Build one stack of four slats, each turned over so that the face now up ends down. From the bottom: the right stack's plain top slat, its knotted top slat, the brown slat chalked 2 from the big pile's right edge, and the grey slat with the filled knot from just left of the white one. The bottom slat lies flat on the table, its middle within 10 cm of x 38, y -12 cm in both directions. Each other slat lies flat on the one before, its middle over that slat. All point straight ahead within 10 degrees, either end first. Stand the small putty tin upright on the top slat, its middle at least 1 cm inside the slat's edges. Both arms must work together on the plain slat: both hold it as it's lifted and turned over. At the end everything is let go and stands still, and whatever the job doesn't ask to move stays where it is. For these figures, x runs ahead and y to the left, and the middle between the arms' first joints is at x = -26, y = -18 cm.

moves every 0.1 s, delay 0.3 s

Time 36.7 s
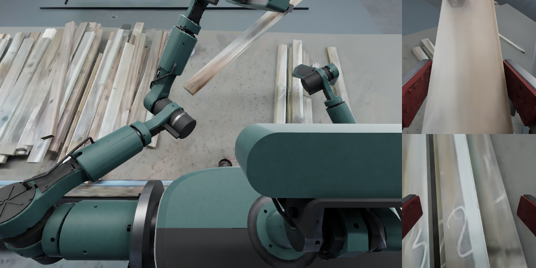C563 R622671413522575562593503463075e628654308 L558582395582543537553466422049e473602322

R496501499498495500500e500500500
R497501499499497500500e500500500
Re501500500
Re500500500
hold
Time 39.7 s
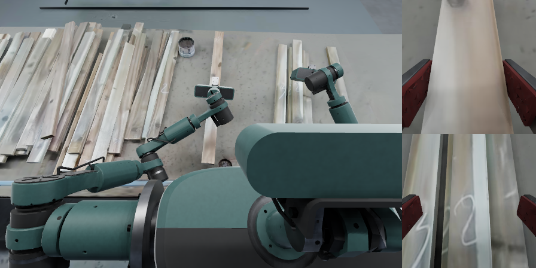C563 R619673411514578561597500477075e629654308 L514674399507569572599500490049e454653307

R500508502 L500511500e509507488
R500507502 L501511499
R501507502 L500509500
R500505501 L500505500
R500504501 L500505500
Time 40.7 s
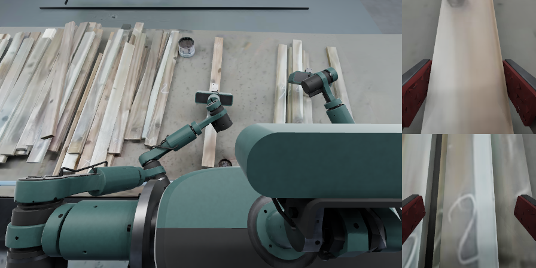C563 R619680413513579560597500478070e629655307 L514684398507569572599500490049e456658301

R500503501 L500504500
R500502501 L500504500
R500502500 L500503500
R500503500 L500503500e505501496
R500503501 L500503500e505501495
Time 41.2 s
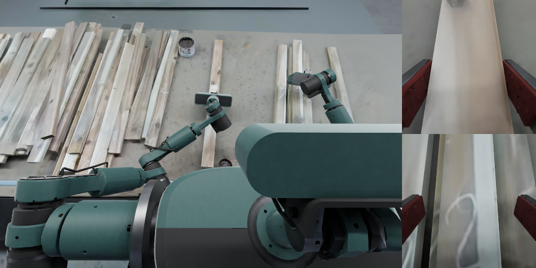C563 R619682414513579560597500478070e629656306 L514686399508569572599500490049e456658300

R500502501 L501503499
R500502501 L500503500
R501503501 L500503500
R500503500 L500504500
R500502500 L500504500
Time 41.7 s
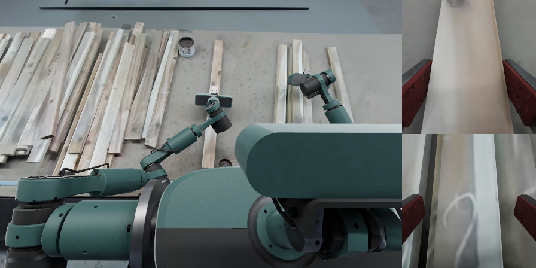C563 R620684414513579560597500478070e629656306 L514688399508569572599499490049e457659298

R500502501 L500503500
R500503501 L500503500
L500502499
L500501499
hold
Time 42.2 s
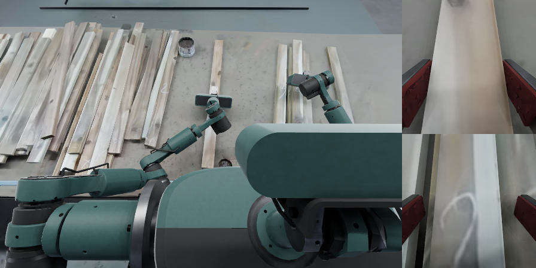C563 R620685415514579560597500478070e629656306 L514689399508569572599499490049e457659298

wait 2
R500500500500500499460 L500500500500499500536
R500500500500500499460 L500500500500499500536
R500500500500500500460 L501500500500500500528
R500500500500500500460 L500501500500500500509
R500500500500500500460
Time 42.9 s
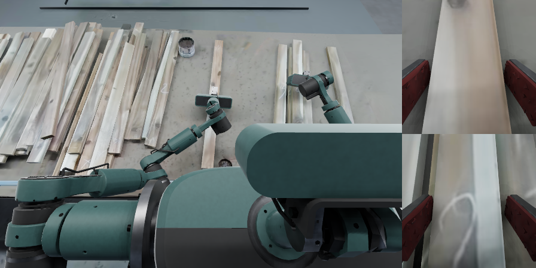C563 R620685415514579560597500478055e629656306 L514689399508569572599500490056e457659298

R500500500500500500460
hold
R497487500500499502490 L502488500500500498500
R494475499501499504490 L503477500499500496500
R486470498502500510490 L507472500498501489500
R478467499503499515490 L510469500498501483500
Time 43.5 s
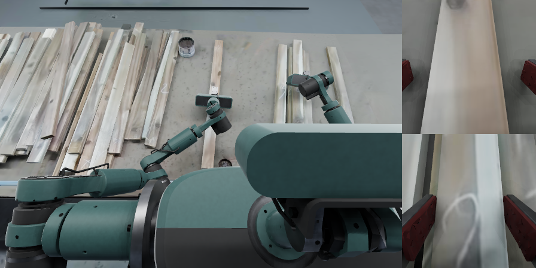C563 R620685415514579560597500478049e629656306 L514689399508568572599499490084e457659298

R475472498503499516490 L511474500498500482500
R475478498503499516490 L512479499497501482500
R475481498503499516490 L511482499497501482500
R475482498503499516490 L511483500497501482500
R474483497503499517490 L512483499497501482500
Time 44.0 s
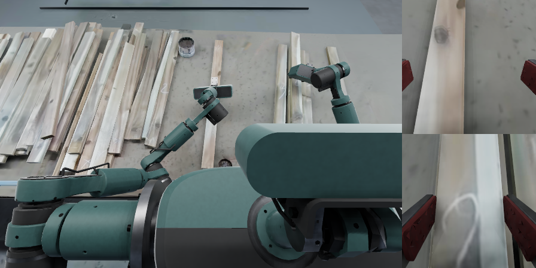C563 R610671413495578562595522479049e628655307 L519673399526566570596473490084e458659298

R474483497502499517490 L512483499497501482500
R474483498503499517490 L512483500497501483500
R473482498503499518490 L512482500497500482500
R473482497503499518490 L512482499498500482500
R473481497503499518490 L512482499498501482500
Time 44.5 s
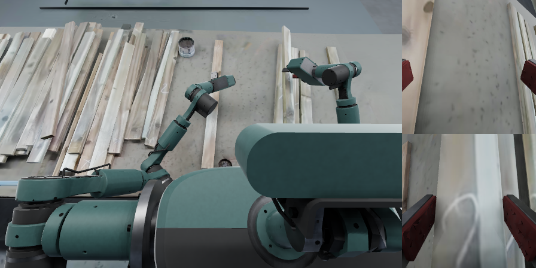C563 R596662412471569566584552483049e624657306 L525664399549557566581442490084e458660296

R472482497503498518490 L512482499497501482500
R472482497503498518490 L512482499497501483500
R473482497503499518490 L512481500497501483500
R473481497503499519490 L512481500497501483500
R472481497503499519490 L512481499498501484500
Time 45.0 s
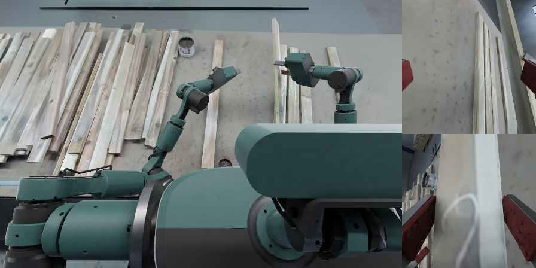C563 R581652410448551569562578488049e617660302 L532654398567540563557418492084e460660293

R472481497503499518490 L512481499498500484500
R470479497503499518490 L512479499497500483500
R468477497503499518490 L512478499497501483500
R464473496503499518490 L511473499498501484500
R462470497503499518490 L510470499498501485500
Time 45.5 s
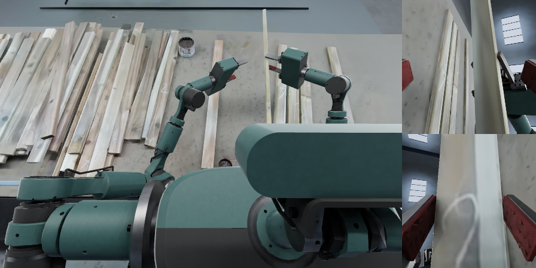C563 R567643409434529570534594494049e608663297 L538643398577522561531405495084e462660292

R465470498502499513490 L507470498498501489500
R469472498501499507490 L504472498499500494500
R483484499501500503490 L502484499
R496496500 L500496500
hold
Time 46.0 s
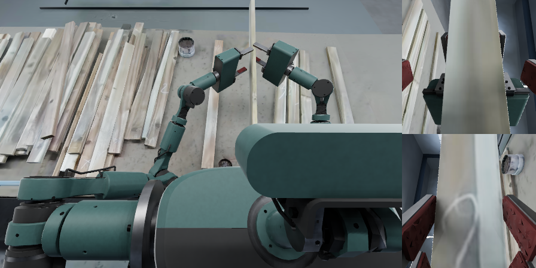C563 R548628408428503570503600499049e594662293 L544628397581502559502400500084e466659291

hold
hold
hold
hold
L499500500
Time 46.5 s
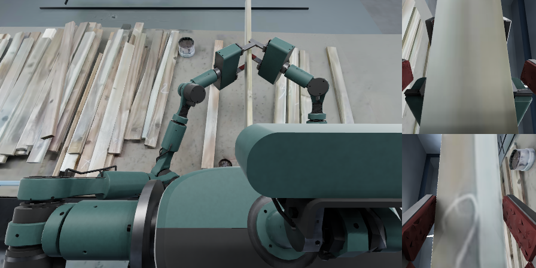C563 R544625407428501569501600500049e591660293 L544625397581500559500400500084e467657291

L497500500500500499500
L496500500
L496501500500501499500
L496500501
L496500501
L496500500
L497500500
hold
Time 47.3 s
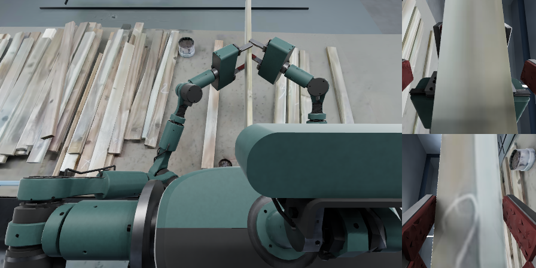C563 R544625407428501569501600500049e591660293 L542625397581500558499400501084e466658291

hold
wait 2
L500500500500500499460
L500500500500500499460
L500500500499500500460
L500500500499500500460
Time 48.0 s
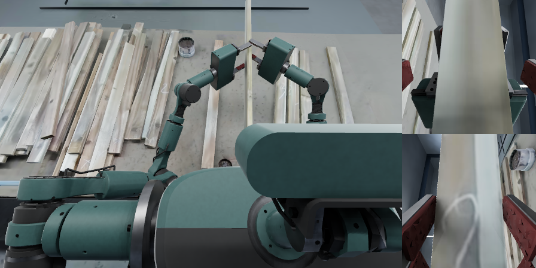C563 R544625407428501569501600500049e591660293 L541625397581499558499400500076e465659292

L500500500500500500460
L500500500500500500460
L500500500500500500460
hold
hold
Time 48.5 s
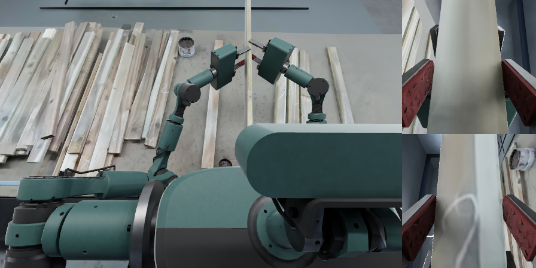C563 R544625407428501569501600500049e591660293 L541624397582499558498400500049e465658292

hold
hold
R500500500500500500532
R500500500500500500532
R500500500500500500524
R500500500499500500506
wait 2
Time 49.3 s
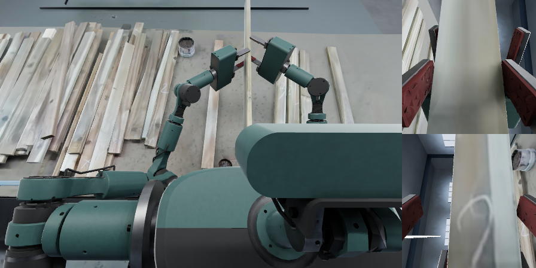C563 R544624407428500570501600500077e591660293 L541627397581500558499400502049e465659292

hold
R505497499 L496496501
R510493498 L492493501
R512491499 L490491501
R512491499 L490491502
R507495499 L495495501
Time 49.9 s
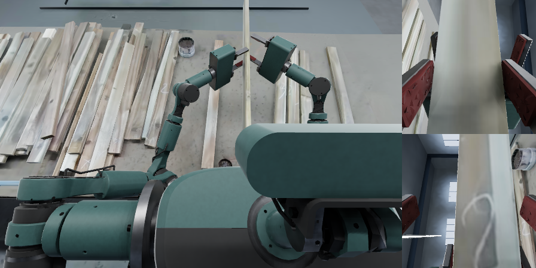C563 R544623407428500569500600500080e591660293 L540626398581500558499400502049e464659292

hold
hold
hold
R505512501500501496500e501502498
R517542502501504487500e502508489
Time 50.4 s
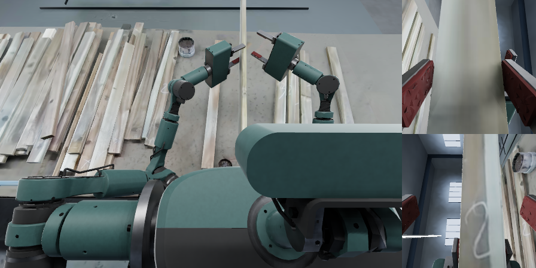C563 R549620406428500570501600500080e594660295 L536623398581500558499400501049e463658293

R532575500500506476500e502514478
R543597493497506470500e502516472
R547599485496505469500e502516469
R541584480496503473500e502513472
R527552484497501483500e501508482
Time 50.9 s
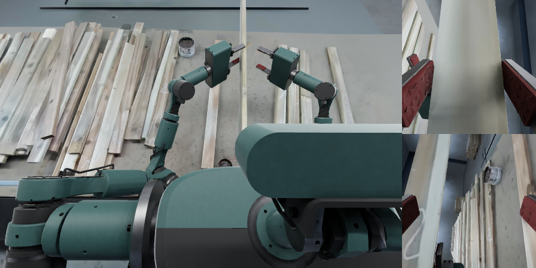C563 R558642407435518574527596500080e594663290 L536623398581500558499400502049e463658293

R510519493498500494500e501502494
R501503499
hold
hold
hold
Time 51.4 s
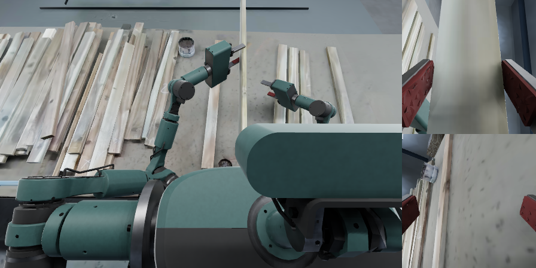C563 R574674399448542574557582493080e595669279 L536623398581500558499400502049e463658293

L504505498500502504490e498500503
L515520491501505513490e495498507
L524538484503507525490e492497511
L523556480505509536490e490495516
L510569483506508544490e488493519
L490573489507505548490e487491521
L468566498509502550490e486490521
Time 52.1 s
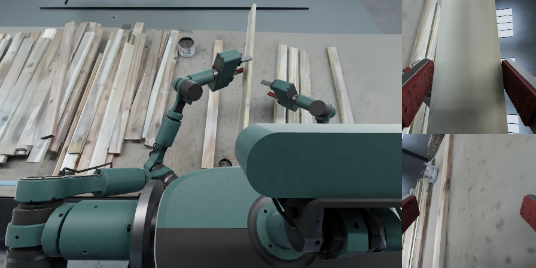C563 R574673400448542574557582493080e595669279 L544636393583522551527404498049e461657297

L451553507511498549490e487489521
L443534512512495544490e488489518
L444516514512494537490e490490515
L454505513511494528490e492492511
L472499508507496516490e495495506
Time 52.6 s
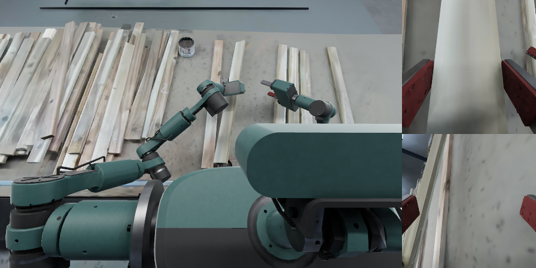C563 R574673400448542574557582493080e595669279 L529670390538574555592464485049e454653307

L490498503502498505490e498498502
hold
hold
hold
hold
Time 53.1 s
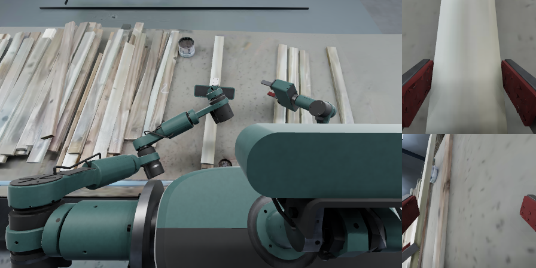C563 R574673400448542574557582493080e595669279 L513672394507575566600500490049e451650312

L499506500
L499510500
L500511500
L500510500e510510486
L500509500e512511484
L501509499499500500490
L500508500
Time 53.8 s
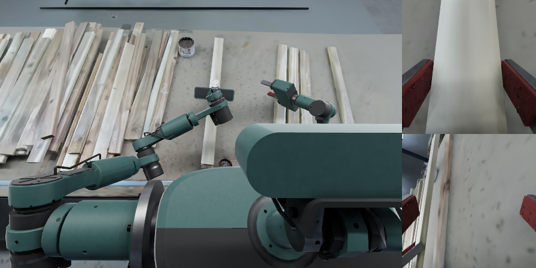C563 R574673400448542574557582493080e595669279 L513676394507574566600500490049e451651311

L500504500
L500504500e508506490
L500505500e509506488
L501505499
L500505500
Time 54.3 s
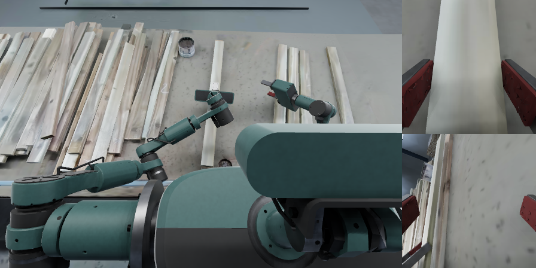C563 R574673400448542574557582493080e595669279 L513679394507575566599500490049e453654307

L500504500
L500504500
L499504500e505504493
L499504500e506504492
L501504499
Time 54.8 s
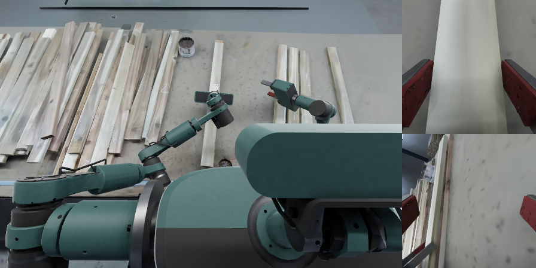C563 R574673400448542574557582493080e595669279 L513682394506575566599500490049e456656304

L501503500
L500503500
L499504500
L500504500
L500505500e504502495
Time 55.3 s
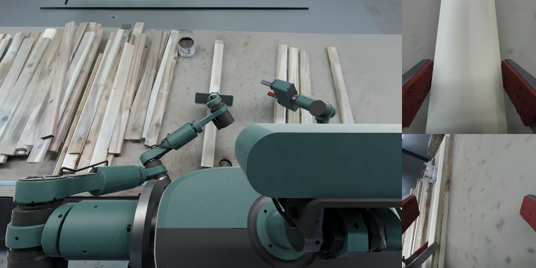C563 R574673400448542574557582493080e595669279 L514684394507575566599500490049e457657302

L500504500e504502494
L500502499
hold
hold
hold
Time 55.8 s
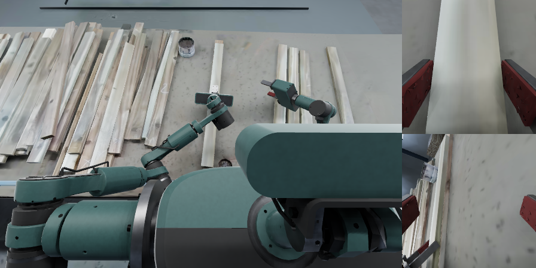C563 R574673400448542574557582493080e595669279 L514684395507574567599500490049e458657300

L500501500500500500524
L500501500500500500524
L500501500500500500517
hold
hold
hold
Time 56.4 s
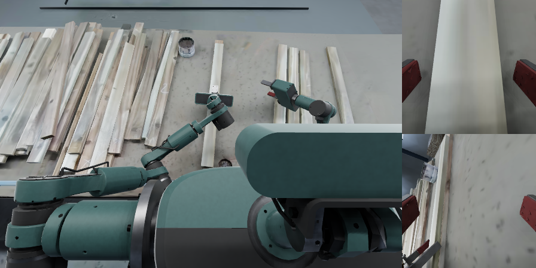C563 R574673400448542574557582493080e595669279 L514684395507574567599500490072e458657300

L500487500
L500475500
L501471500
L500471500
L500483501
L500496501
hold
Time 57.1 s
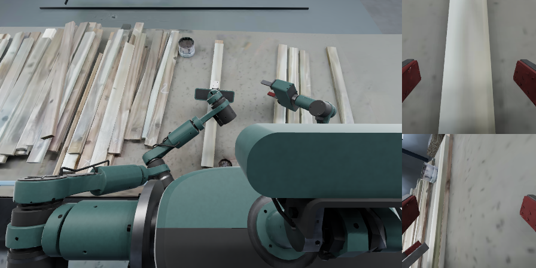C563 R574673400448542574557582493080e595669279 L514676394507574567599500490072e459655302

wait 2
L487504509499501504500e493498507
L450513530498501514500e475493521
L408515552497500522500e455485535
L381505561496498523500e445477539
L383491554496496518500e448473534
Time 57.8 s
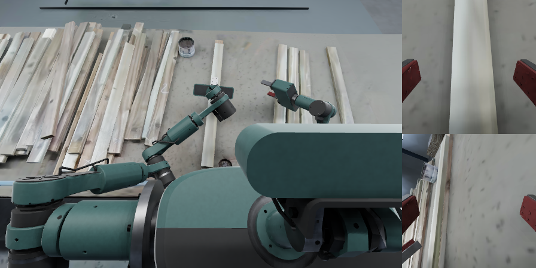C563 R574673400448542574557582493080e595669279 L509674398504575566599505488072e457652306

L419487534497496511500e465480521
L468492513499498504500e486491508
L496498502
hold
hold
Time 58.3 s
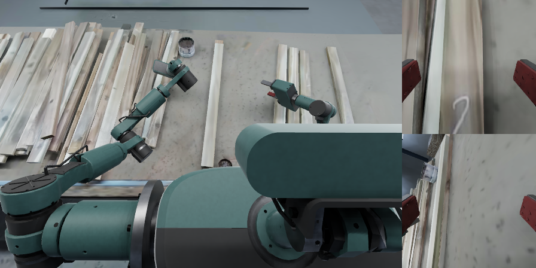C563 R574673400448542574557582493080e595669279 L458675422477577560593536491072e435643321

hold
L498504502
L495508503
L495509503
L495508503
L496507503501501500500
L497506502
